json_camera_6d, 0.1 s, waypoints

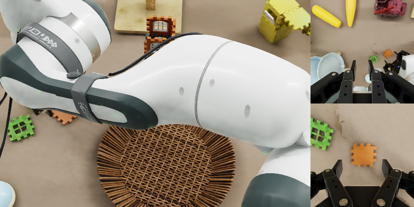R -193 -6 947, 1 51 86, 65 -66 38, 72. L -364 -220 771, 0 51 86, 100 -1 0, 28. Camera 867, 0 -51 -86
{"right": {"position": [-0.193, -0.006, 0.947], "rotation": [-0.760, -0.555, 0.337, 0.649, -0.657, 0.383], "gripper": 0.072}, "left": {"position": [-0.364, -0.220, 0.771], "rotation": [-0.008, -0.860, 0.510, 1.000, -0.008, 0.001], "gripper": 0.028}}

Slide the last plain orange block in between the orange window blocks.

{"right": {"position": [-0.193, 0.009, 0.974], "rotation": [-0.763, -0.556, 0.329, 0.646, -0.660, 0.384], "gripper": 0.072}, "left": {"position": [-0.365, -0.221, 0.771], "rotation": [-0.012, -0.865, 0.502, 1.000, -0.013, 0.002], "gripper": 0.028}}
